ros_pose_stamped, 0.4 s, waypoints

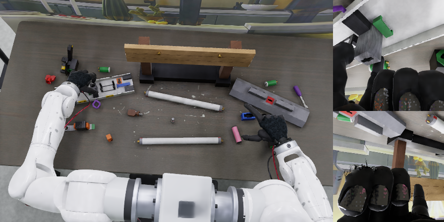R 343 -267 145, 25 67 -70, -93 -3 -36, 91, tips -53 -98 202, -43 -216 199, 2 -128 109, 15 -127 98, 24 -125 89. L 481 392 46, 0 -51 -86, 95 28 -16, 37, tips -20 138 193, -11 178 189, -18 123 105, -6 123 93, 0 126 80. Camera -41 48 1253, 34 1 -94, 7 -100 1
right_pose: {position: {x: 0.3434, y: -0.2672, z: 0.1446}, orientation: {x: -0.705, y: 0.596, z: 0.131, w: 0.362}}
right_gripper: {position: 0.0910}
right_thumb: {thumb_x: -0.0533, thumb_y: -0.0975, thumb_z: 0.2024}
right_index: {index_x: -0.0427, index_y: -0.2162, index_z: 0.1990}
right_middle: {middle_x: 0.0023, middle_y: -0.1283, middle_z: 0.1094}
right_ring: {ring_x: 0.0151, ring_y: -0.1272, ring_z: 0.0979}
right_little: {little_x: 0.0243, little_y: -0.1251, little_z: 0.0894}
left_pose: {position: {x: 0.4812, y: 0.3919, z: 0.0456}, orientation: {x: 0.562, y: 0.783, z: -0.216, w: 0.157}}
left_gripper: {position: 0.0369}
left_thumb: {thumb_x: -0.0201, thumb_y: 0.1375, thumb_z: 0.1931}
left_index: {index_x: -0.0109, index_y: 0.1777, index_z: 0.1894}
left_middle: {middle_x: -0.0182, middle_y: 0.1227, middle_z: 0.1048}
left_ring: {ring_x: -0.0060, ring_y: 0.1230, ring_z: 0.0926}
left_little: {little_x: -0.0003, little_y: 0.1260, little_z: 0.0801}

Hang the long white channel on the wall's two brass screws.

right_pose: {position: {x: 0.3435, y: -0.2674, z: 0.1445}, orientation: {x: -0.705, y: 0.596, z: 0.131, w: 0.362}}
left_pose: {position: {x: 0.4818, y: 0.3911, z: 0.0462}, orientation: {x: 0.562, y: 0.783, z: -0.216, w: 0.158}}
left_gripper: {position: 0.0000}
left_thumb: {thumb_x: -0.0126, thumb_y: 0.1431, thumb_z: 0.1901}
left_index: {index_x: -0.0061, index_y: 0.1697, index_z: 0.1857}
